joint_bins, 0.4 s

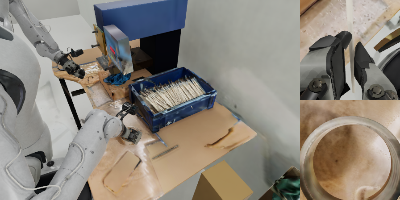R joints -68 -34 51 -122 -41 19 56, 392 -179 63, 50 28 -82, 50 -86 1, 98. L joints 105 26 -51 -122 18 -11 33, 289 295 132, 52 -63 -57, -69 -71 15, 2. Camera 212 -709 751, 35 67 -66, 88 -47 0

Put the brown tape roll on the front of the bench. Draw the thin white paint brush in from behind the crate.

134 119 119 128 120 127 135 121 130 123 118 121 125 130 117 0
